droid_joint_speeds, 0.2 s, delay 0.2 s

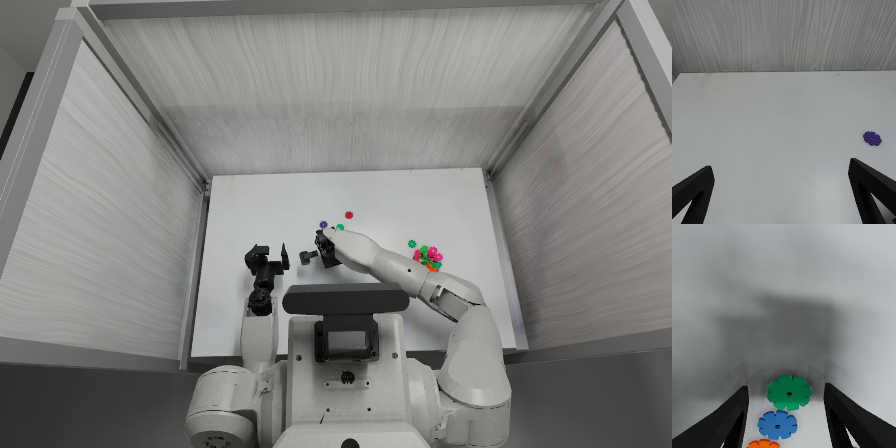R joints -34 -21 67 91 49 -44 86, 454 47 22, -1 0 -100, 96 28 -1, 50. L joints -30 3 2 -125 4 26 0, 452 242 163, 94 -1 -35, 0 -100 2, 89. Camera 39 8 1313, 39 1 -92, -1 -100 -2

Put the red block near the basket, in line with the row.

[-0.22, 0.06, -0.19, -0.48, -0.18, 0.43, -0.05, 0.43, 0.00, 0.00, 0.00, 0.00, 0.00, 0.00, 0.00, 0.01]
